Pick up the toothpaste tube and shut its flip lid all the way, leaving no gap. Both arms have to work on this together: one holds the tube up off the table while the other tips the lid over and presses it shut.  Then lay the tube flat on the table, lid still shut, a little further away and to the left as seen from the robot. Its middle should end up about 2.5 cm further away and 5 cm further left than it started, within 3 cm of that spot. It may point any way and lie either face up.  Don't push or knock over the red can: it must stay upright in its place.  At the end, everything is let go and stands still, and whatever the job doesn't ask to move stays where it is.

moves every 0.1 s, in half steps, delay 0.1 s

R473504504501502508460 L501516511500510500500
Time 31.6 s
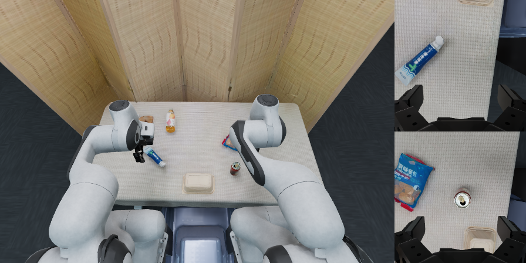C556 R557710371502600503503503400085e558629249 L430715366502600496506496400085e434628249

R448508506501504514460 L500532521500518500500
R430512509502506520460 L501548530500524500500
R429514511502506520460 L500548531503526500500
R431512510502506520460 L500542528503524500500
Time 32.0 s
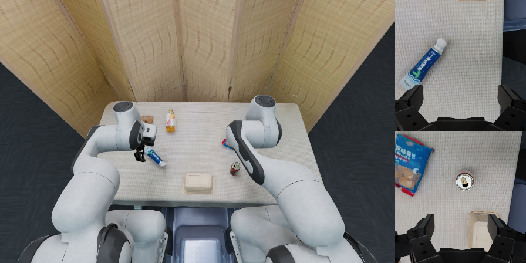C556 R546712372491600504499504400059e560629250 L430722370501600496492496400085e432626255

R433512509502506520460 L501542527500524500500
R430512509502506520460 L501544530500524500500
R431512510502506520464 L501542533501524498500
R431512510502506520473 L498542530503524500500
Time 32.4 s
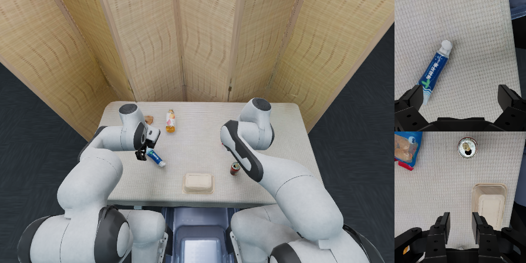C556 R532714374477597506494505400023e562628253 L431731376501600497474497404085e431623265

R429512511502506520482 L498542530502524501500
R433514509502506520491 L501544530500524500500
R430512509502506520500 L503544531500524500500
R431512510502506520500 L500542531501524498500
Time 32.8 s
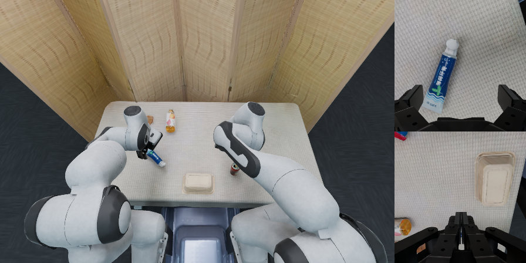C556 R517716375463593508489505401001e565626257 L431740381500600498456498410085e430621276

R431512510502506520500 L500542528501524498500
R430514512502506520499 L500544528500524500500
R429512511502506520499 L503544531502524501500
R431510510502506520499 L503542531503524500500
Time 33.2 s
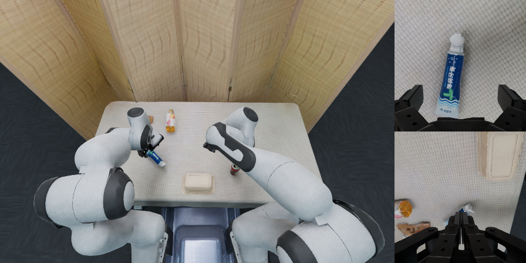C556 R503718377451586511484504401001e566624263 L431749387500600498441498420085e431621287

R431510510502506520499 L501536524501520498500
R430512512503506521499 L499528520500514500500
R430512512505506519499 L502524520500514500500
R433512512503506518499 L503514513500508500500
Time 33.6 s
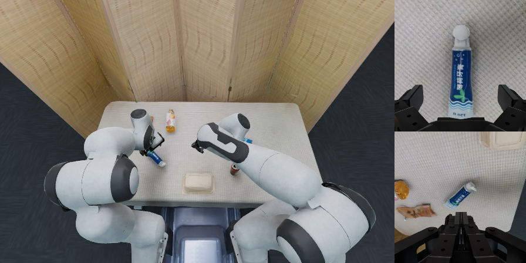C556 R489720379439578515479503402001e566622271 L432756391499600499430499429085e431622296

R441508511501504517499 L500506503
R450506510501504517499
R461506509503504513499
R475506505502502507499
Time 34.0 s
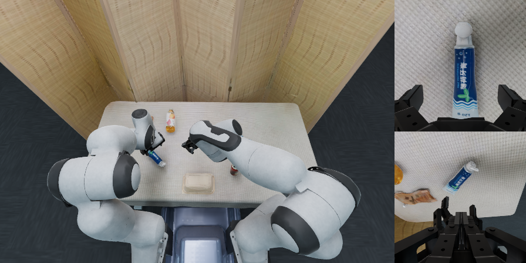C556 R477722380431570518476501403001e563621279 L432757393499600500429499430085e432622299

R479504506500502506499
R479502506500502506499
R481504505500502506499
R483504504
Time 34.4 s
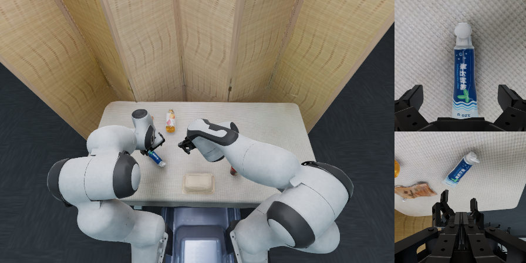C556 R472723381428567519474500403001e561621283 L432757392499600499429499430085e432622299

R486504504502502504499
R483502504500502506499
R483504501
R489504504500500503499
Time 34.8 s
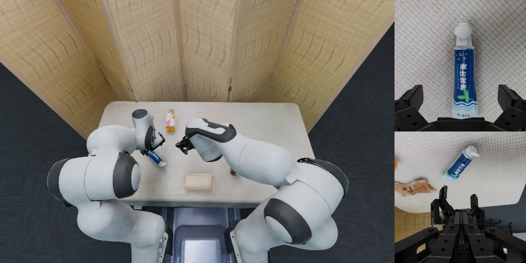C556 R469723381427565520473499404001e559621284 L432757392499600499429499430085e432622299

R495502503
hold
hold
hold
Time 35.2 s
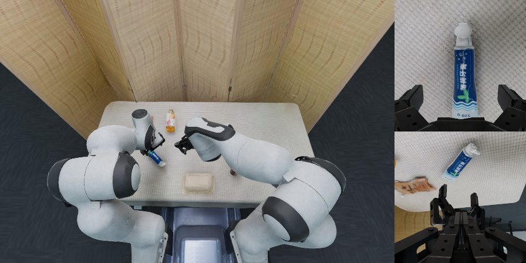C556 R468723381426564520473499404001e558621285 L432757392499600499429499430085e432622299

hold
L494530498500500500481
L491560495500498500481
L493566496500498500484
L497560500503500500493
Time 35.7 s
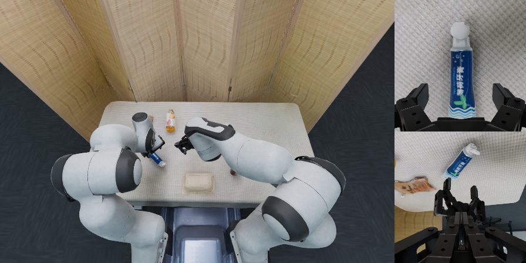C556 R468724381426564520473499404001e558621286 L431765391499600499429499429070e432623304

L499548504
L497552500
L497546500
L499520504
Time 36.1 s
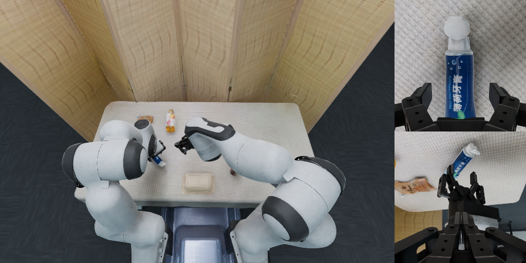C556 R468724381426564520473499404001e558621286 L430775391499600500429499429066e433626313

L500516503
L500520503
L500526503
L500520503
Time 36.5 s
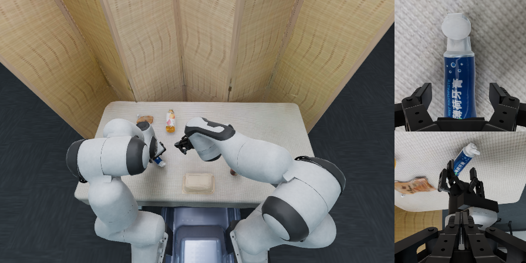C556 R468724381426564520473499404001e558621286 L430779391499600500429499429066e434628317

L500514503
L500516503
L500518503
L500514503
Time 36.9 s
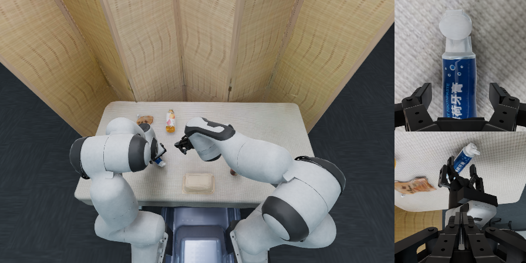C556 R468724381426564520473499404001e558621286 L430782391499600500429499429066e434629320

L500508503
L500504503500498500460
L500504503500498500460
L502504501500500500460
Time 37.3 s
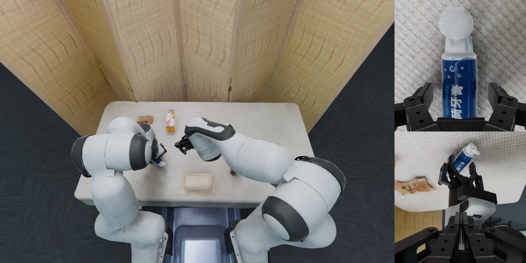C556 R468724381426564520473499404001e558621286 L430783391499600500430499429059e434630321

L502502501500500500460
L502502501500500500460
L502502501500500500460
L500502500500500500460
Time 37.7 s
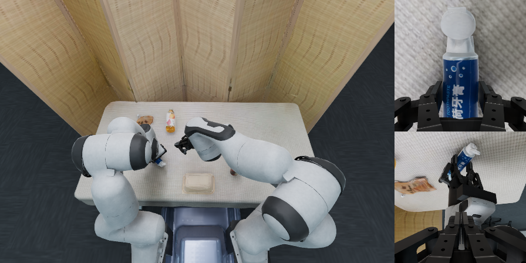C556 R468724381426564520473499404001e558621286 L430783391500600500430499429040e434630321

L500502500500500500460
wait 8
R493500502 L499472502
R489500504 L499444502
R464504515 L492426506497494495490
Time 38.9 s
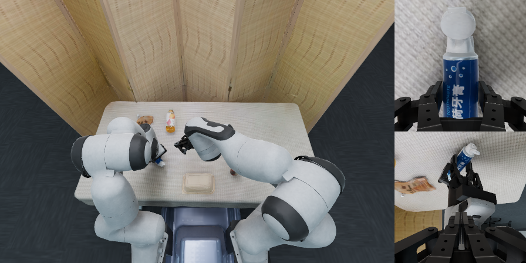C556 R468724382426564520473499404001e557621287 L431781392500600500430500429040e434630320

R447508523 L485430506493486489490
R433512527 L482454509490480484490
R437512528 L485462511489478483490
R441508526 L488460514488478480490
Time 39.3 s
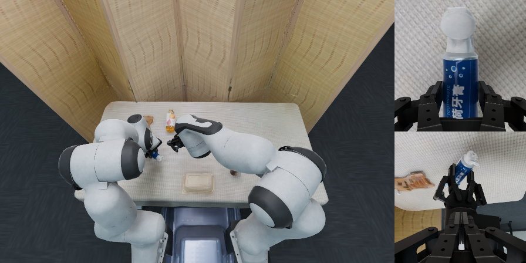C556 R457726386426564520474499404001e550622294 L428769393508600495439501421040e432626311

R441506526 L484456516488476480490
R440508525 L483456514490476478490
R440508525 L484458513490478478490
R463504516 L492474509493488486490
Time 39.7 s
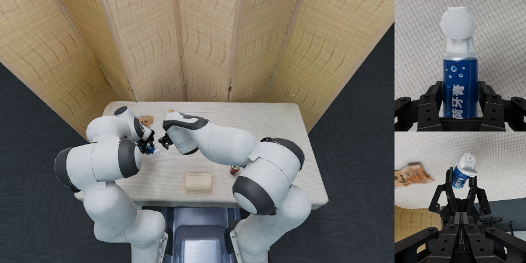C556 R444727391426564520474499404001e541624302 L424761396523597490455502411040e429626311

R470504514 L492478509495490491490
R473502511 L496478507493486489490
R464502515 L491472508495486488490
R473504511 L489476507496492492490
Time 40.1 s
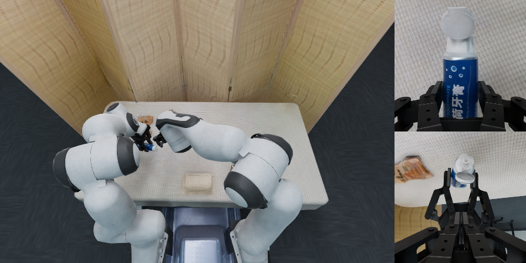C556 R437728394426564520474499404001e537626306 L422757398532594488464501407040e428626312

R482500509 L497484503497494495490
R486498507 L503486503497494495490
R485502506 L496486505498494493490
R485504506 L495486503498494493490
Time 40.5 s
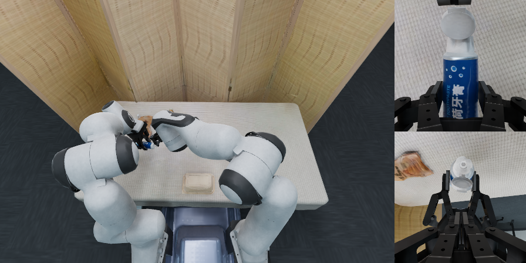C556 R433729396426564520473499404001e534628308 L421755400536592488469499405040e427627313

R485502506 L496488502498496496490
R486500507 L500486503498496496490
R488500505 L500486503498496496490
R493500502 L499490502
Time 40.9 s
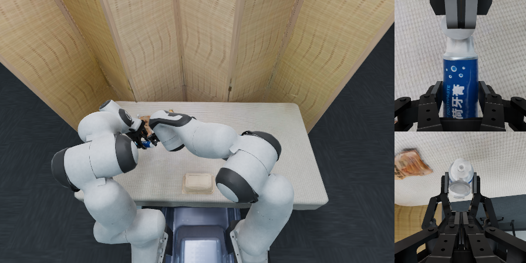C556 R430729397426564520473499404001e532629310 L420753400539591487472499404040e426627313

L500494500
L501494498
L501494498
L501494498
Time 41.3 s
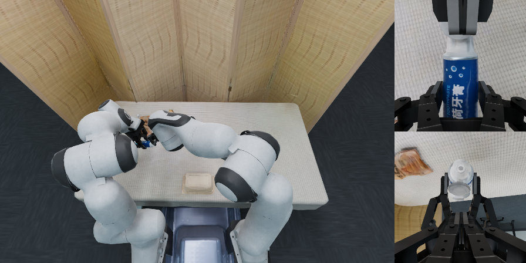C556 R430730397426564520473499404001e531629310 L420753400540591487473499404040e426627313

hold
hold
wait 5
R514518496
R526536493
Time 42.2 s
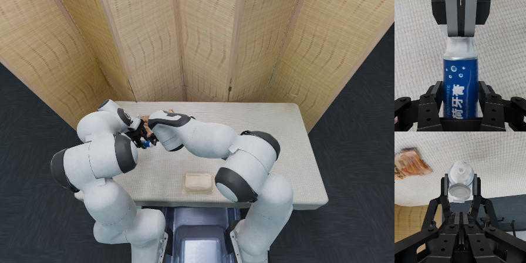C556 R430730397426564520473499404001e531629310 L420752400540591488473499404040e426627313

R535546490
R529540493
R515522497
R510522498
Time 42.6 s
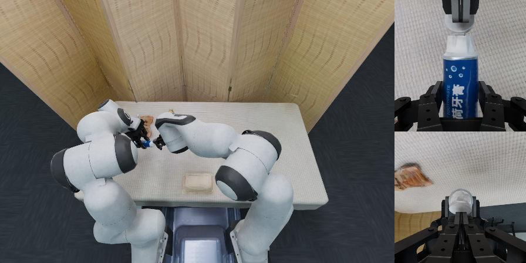C556 R437738395426564520473499404001e532629311 L420752400540591488473499404040e426627313

R510522498
R514528496
R510520501
R502512504
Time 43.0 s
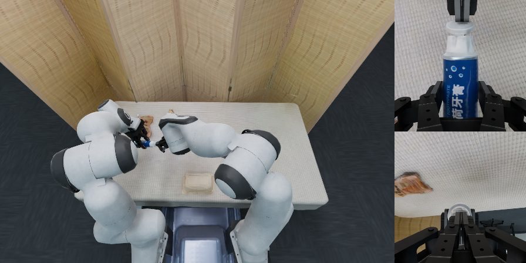C556 R439742394426564520473499404001e531630312 L420752400540591488473499404040e426627313

R499514502
R496516502
R491512505
R486506507
